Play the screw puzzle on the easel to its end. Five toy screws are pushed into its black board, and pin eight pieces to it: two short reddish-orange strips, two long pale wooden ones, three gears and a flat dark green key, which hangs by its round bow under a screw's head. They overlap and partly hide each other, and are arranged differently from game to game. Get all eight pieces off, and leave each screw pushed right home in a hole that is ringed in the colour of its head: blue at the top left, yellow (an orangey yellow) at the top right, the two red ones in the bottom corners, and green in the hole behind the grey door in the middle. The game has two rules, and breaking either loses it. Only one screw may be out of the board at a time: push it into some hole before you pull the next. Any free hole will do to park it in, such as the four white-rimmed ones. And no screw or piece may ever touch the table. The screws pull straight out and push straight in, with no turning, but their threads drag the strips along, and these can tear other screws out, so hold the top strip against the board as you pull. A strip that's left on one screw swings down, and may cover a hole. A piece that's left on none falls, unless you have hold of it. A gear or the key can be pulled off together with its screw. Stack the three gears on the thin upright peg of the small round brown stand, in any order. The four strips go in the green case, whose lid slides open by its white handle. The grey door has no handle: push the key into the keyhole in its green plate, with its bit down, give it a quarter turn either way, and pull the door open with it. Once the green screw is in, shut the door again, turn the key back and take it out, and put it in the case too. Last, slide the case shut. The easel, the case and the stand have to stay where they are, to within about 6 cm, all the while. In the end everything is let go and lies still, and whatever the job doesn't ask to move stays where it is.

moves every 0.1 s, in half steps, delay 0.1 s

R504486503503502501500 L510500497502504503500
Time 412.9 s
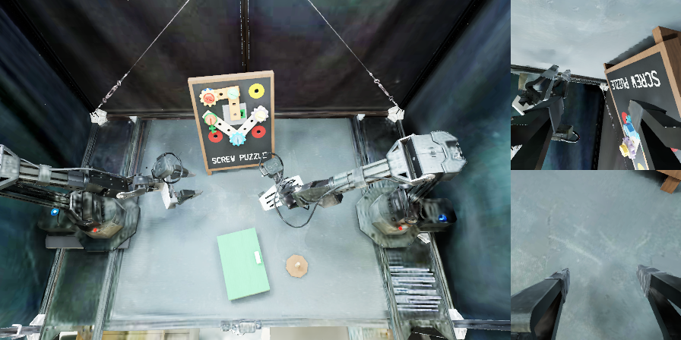C564 R511733340466584542584507554059 L454716340585546527464512593059

R507472505506504503500 L520502491504508507500
R513444515513508507500 L540498485507514512500
R513422520517508509500 L554492481510520513500
R509436511514506508500 L547488485508516509500
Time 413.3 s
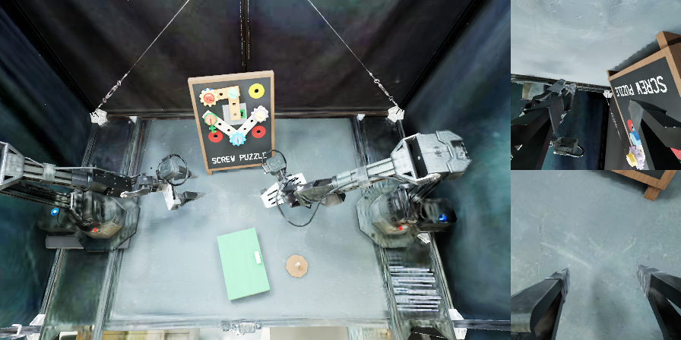C564 R514729342468582548586504551059 L457718339583551524468508594059

R504432511515508510500 L547488485509516511495
R500424516518508511500 L552488482511518512495
R496408518518510513500 L559486478510522513500
R490424510514506513500 L545486482507516508500
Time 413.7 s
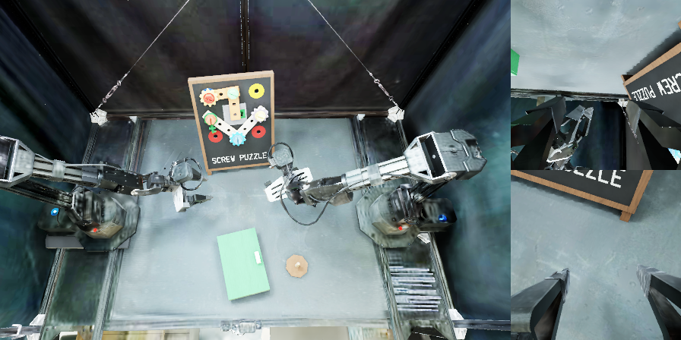C564 R516719346469576557588501547059 L464718335580558518477501597055

R485422511514506513500 L543486483509516509500
R483414514517508514500 L550486479510520510500
R481400520519512514500 L559484474511522512500
R482426512513508511500 L543486483508516507500
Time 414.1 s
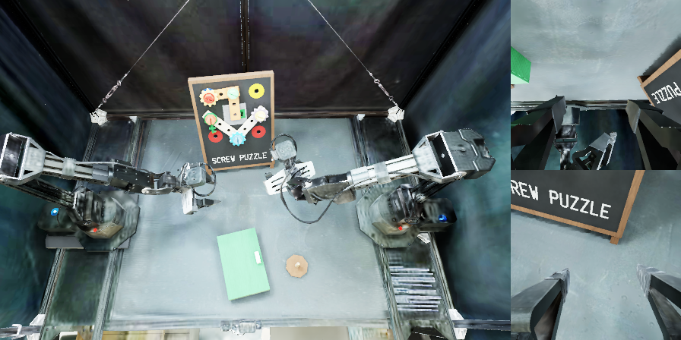C564 R516707350470569566591500542059 L471718332576564512487496599055

R476428511515508510500 L542486481509518509500
R470418517519508510500 L547484478510520510500
R467414519521508509500 L552484471510524513500
R464416518521510509500 L554482470511524512495
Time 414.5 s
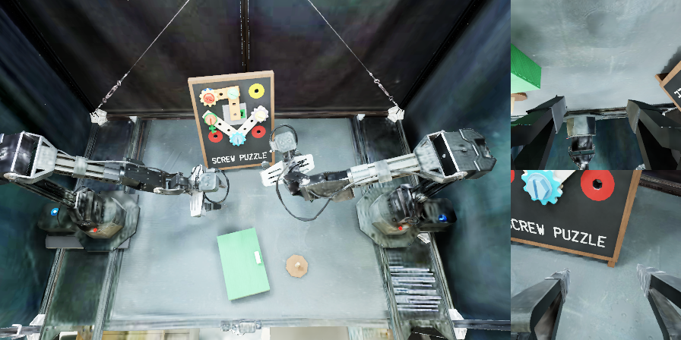C564 R514696354472561574593499536059 L477719328571570507499491600055

R460414518522510511500 L551484469511524512495
R460416515520508512500 L549484468510526510500
R461424513518506511500 L551484464512530514500
R460428511517506509500 L557484459513532515500
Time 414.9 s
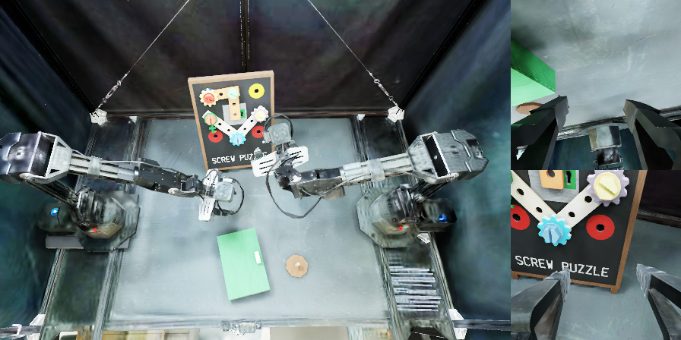C564 R509684358475551582595499530059 L484719323564577501515486598050

R466444505514504508500 L559482451514534517500
R476460502508502507500 L556484448515536519500
R485474497506500506500 L551482448515538519495
R488478495503500505500 L550480449516538516495
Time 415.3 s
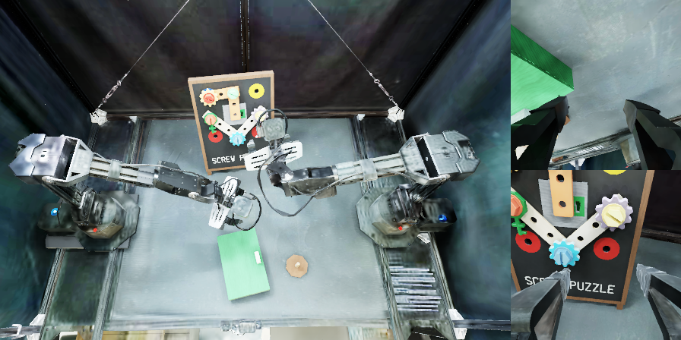C564 R505678359477546586596499527059 L492720315552585496537482591049

R490484494 L545480450516538516500
R490484494 L544480448514538517500
R490484494 L538482449514538517500
R492484493 L535478448513538515500
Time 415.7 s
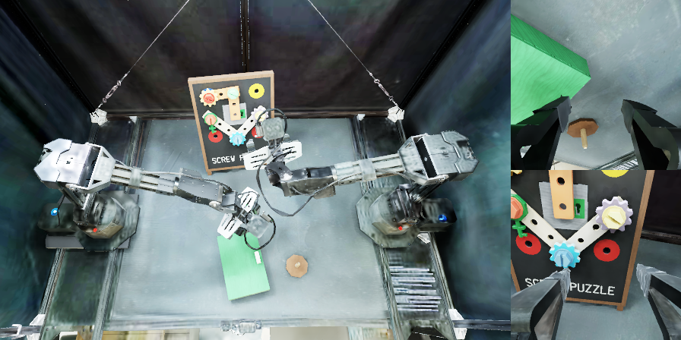C564 R505677360477546586597499526059 L498721307538592493559482579046

R490482494 L531476448513538515495
R492484493 L528476448512538516495
R490480499 L522476449512538516500
R488478502505500504500 L519476448511540515500
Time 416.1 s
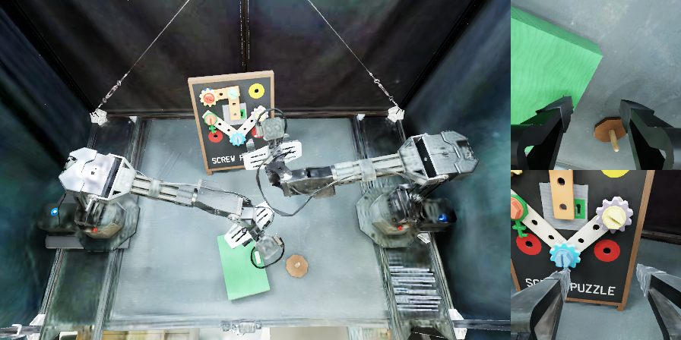C564 R504677360477545586597499526059 L501722298522597494578486561042

R477462508508504507500 L515476448511540515500
R468448513514506508500 L511474450511538515500
R473454508511504508500 L508472466507524508500
R475454509509506509500 L508472473505518504500
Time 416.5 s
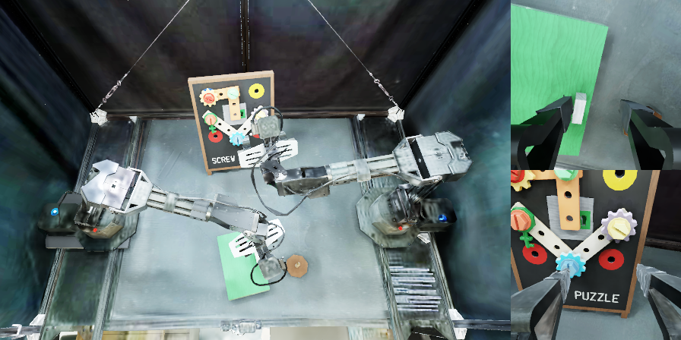C564 R501674361478542588597499524059 L502723290508600496591494542041

R475454509509506509500 L509472479504516503500
R476454511511506508500 L509472479504516503500
R481458511510504506500 L508470477501516502500
R486462508508502507500 L507472480500514500500
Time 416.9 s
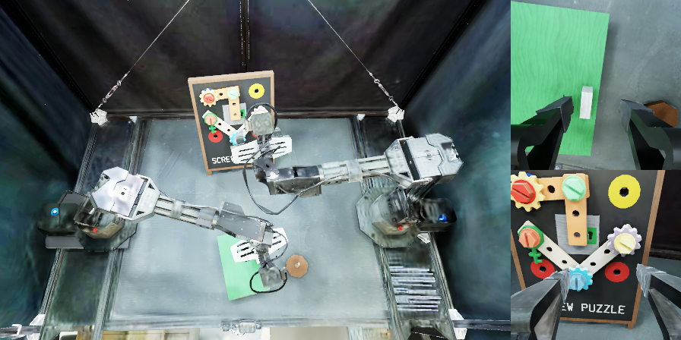C564 R498669362480537591598500521059 L502724288502600499594499533041

R486466508507502508500 L506470483499512498500
R485468506506502506500 L508470486501510497500
R488468507506504506500 L506470483502512499500
R490470506506504506500 L507470484501510497500
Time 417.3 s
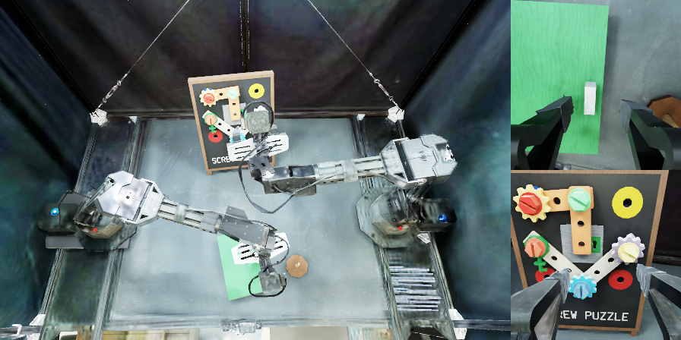C564 R496667363481535592598500520059 L502724286498600500596502528041

R491472505504502507500 L506470485498508497500
R495476503503500505500 L508470489498506497500
R497480502503500505500 L507470492499504494500
R497480502 L507470492499504494500
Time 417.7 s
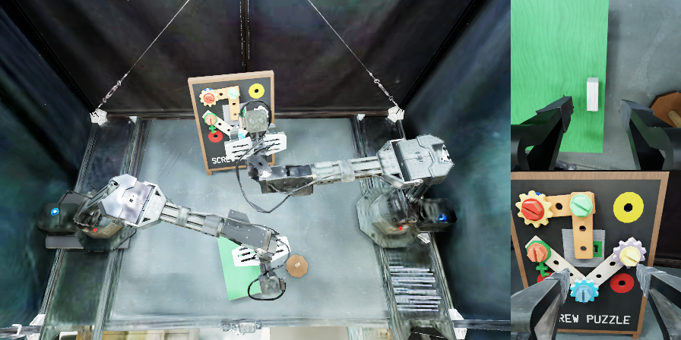C564 R495666363482534592598500519059 L501724284496600501597504525041

R499480498501500506500 L509468495498502492500
R499482498501500506500 L508470498498502492500
R499480498501500506500 L508470498496502493500
R499482498 L506470499497502495500
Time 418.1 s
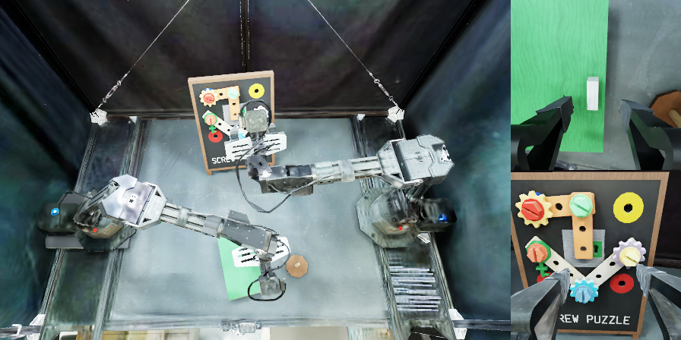C564 R495665363482533593598500519059 L502724284496600501597503525041

R499482498501498506500 L505470497499502494500
R499480498501498506500 L506470499499502494500
R499480498501500506500 L507468496498502492500
R499482498 L507470496496502493500
R499482498 L507470496496502493500
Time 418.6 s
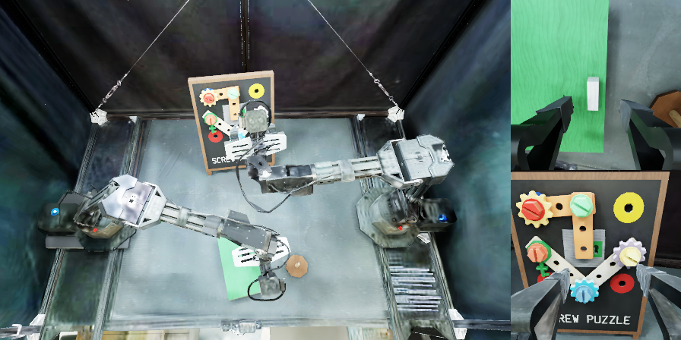C564 R495665363482533593598500519059 L501724284496600501597503524041

R499480498 L504470495499502494500
R499480498501498506500 L505470497499502494500
R498480497501498506500 L505470497499502494500
R499480498501500506500 L506470499497500495500
R499482498 L506470499497500495500
R499482498 L507470496499502494500
R499482498 L507468496498502492500
R499480498501498506500 L507468496498502492500
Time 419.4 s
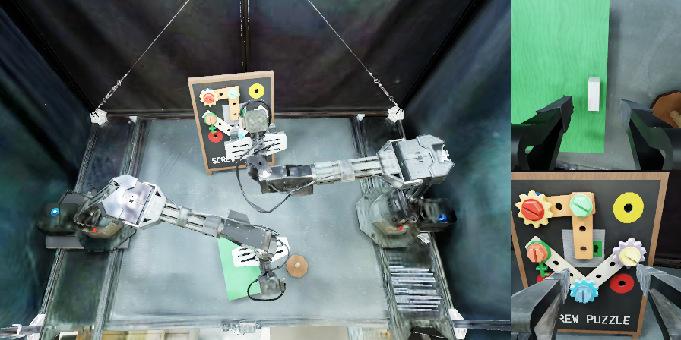C564 R495665363482533593598500519059 L501724284496600502597504524041

R498480497501498506500 L508470498498500492500
R499482498501500506500 L506470499497500495500
R499482498 L506470499497502495500
R501480497 L506468499499500494500
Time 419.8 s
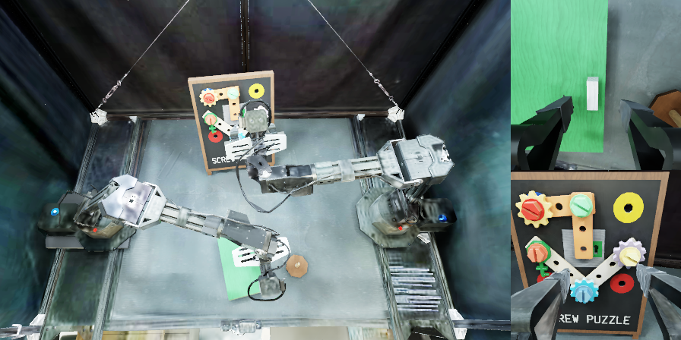C564 R495665363482533593598500519059 L501724284496600502597504524041

R498480497501498506500 L509470495498502492500
R498482497501498506500 L510470497498502492500
R499482498 L508470498496500493500
R499482498 L507468496498500492500
R502482499 L507470496499502494500
R501482497 L507470496498502492500
R499482498 L504472495495502491500
R502482499 L503472489494502490500
R501480497 L500474491497502490500
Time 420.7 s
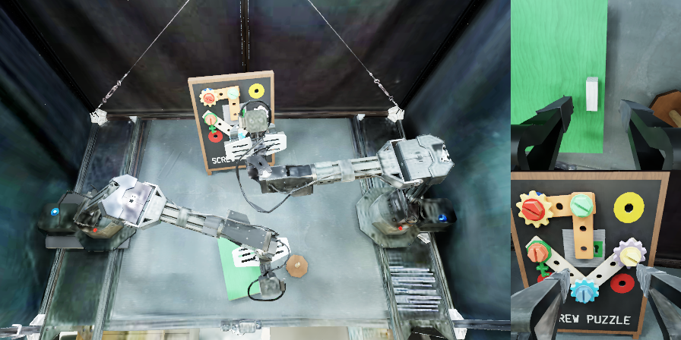C564 R495665363482533592598500519059 L502725284497600501597503524041

R502482499 L498470492497502490500
R502482499 L497470490497500490500
R502482499 L495470491497500490500
R501482497 L496470493497500490500
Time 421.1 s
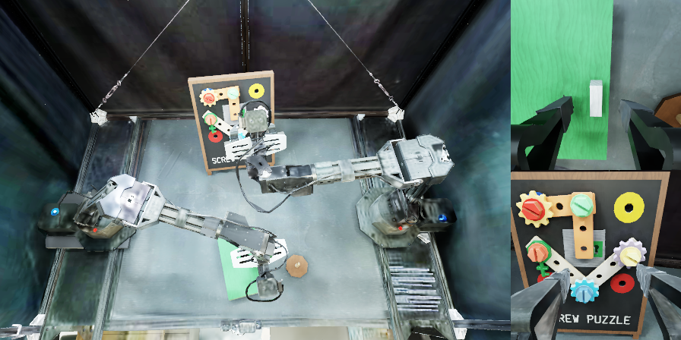C564 R495666363482534592598500519059 L500728284497600501597503524041

R502480499 L496470493498500492500
R502482499 L498472492498500492500
R502482499 L498472492498500492500
R502482499 L500470496497500490500
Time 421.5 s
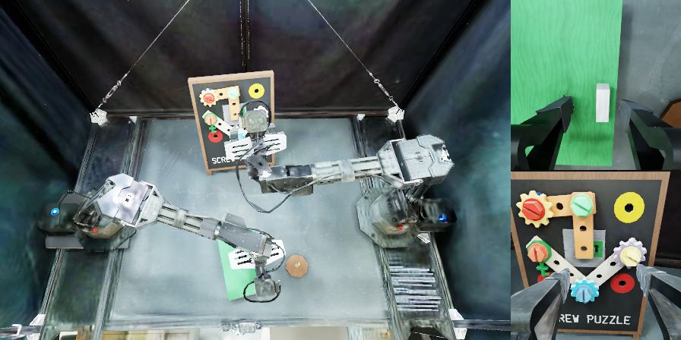C564 R495666363482534592598500519059 L499730283497600501597503524041

R502482499 L502470495498500492500
R502482499 L504472495498500492500
R502482499 L504476495496500493500
R501480497 L504480495497502495500
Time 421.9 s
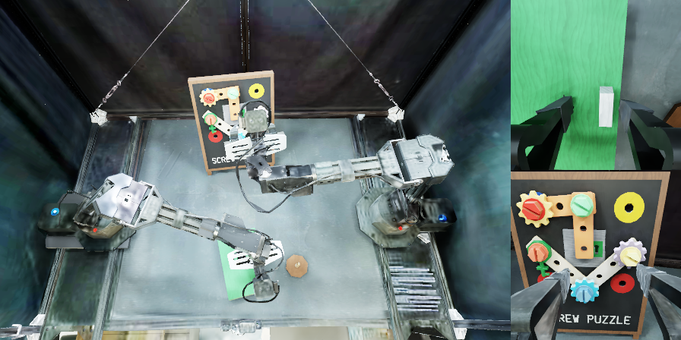C564 R495666363482534592598500519059 L498731283497600501597502525041

R501480497 L500500500500500500500
R502482499 L500500500
R502482499 L501496497
R502480499 L499494498
R501482497 L498492497
R502482499 L499492498
R502482499 L499490498
R502482499 L501486497
R502484499 L501486497
R501480497 L501484497
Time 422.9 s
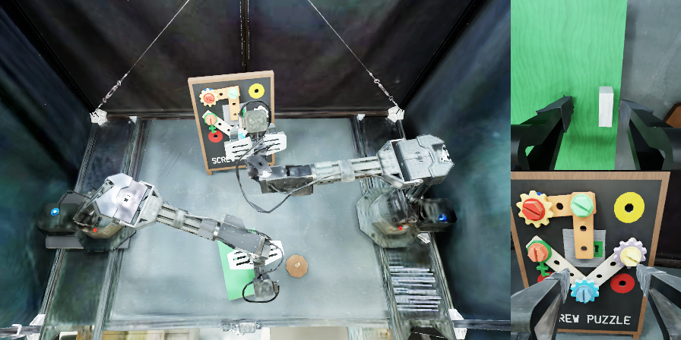C564 R495665363482533592598500519059 L498731283497600501597502525041

R501486497 L501484497
R500490500 L500484496
R500490500 L503484498
R500490500 L502482499499500498485
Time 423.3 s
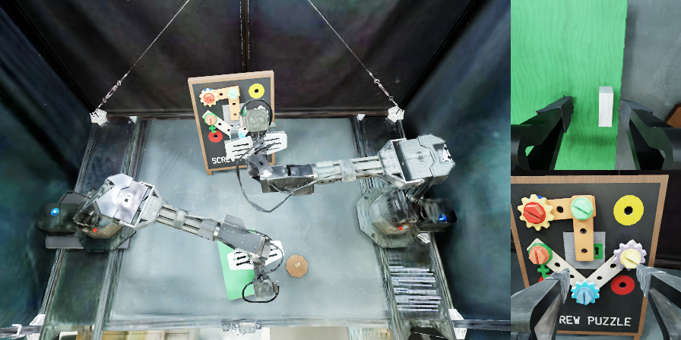C564 R495665363481533593598501519059 L498731283497600502597503525041

R500492500 L501478497498500497485
R500492500 L497474495498500497485
R502490499 L491474491498500497493
R501492497 L474474490
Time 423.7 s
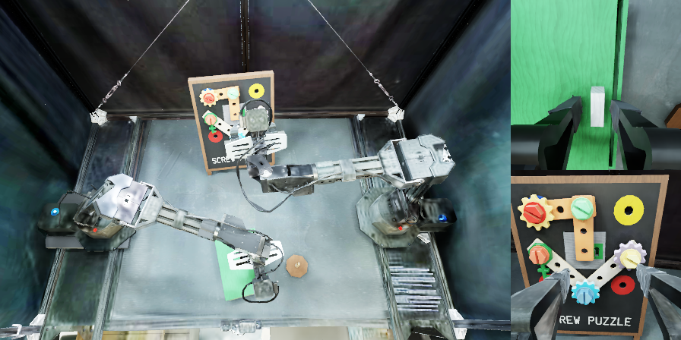C564 R495664363481533593598501519059 L498731283496600502597503525023

R501492497 L459472484
R499492498 L441474480
R499494498 L430474477
R500492500 L423478477
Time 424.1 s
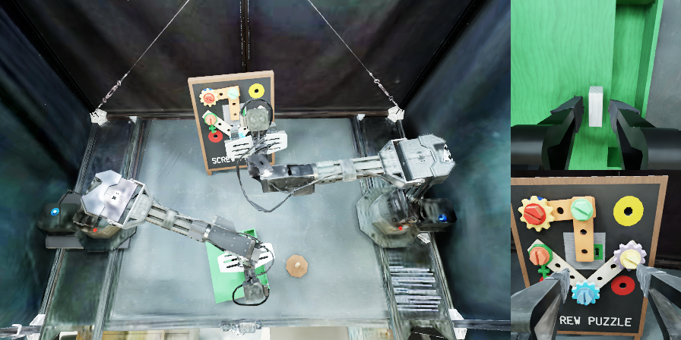C564 R495664363481533593598501519059 L490731281496600502597504525022

R499494498 L423478477
R499494498 L450478484
R499494498 L456478483
R499494498 L459478484
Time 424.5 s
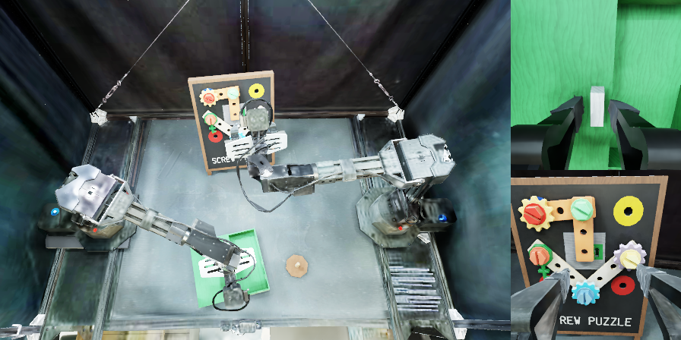C564 R495664363481533593598501519059 L478731279496600502597504525022

R499492498 L457480485
R499492498 L471478489
R499492498 L475478489
R499494498 L476480490
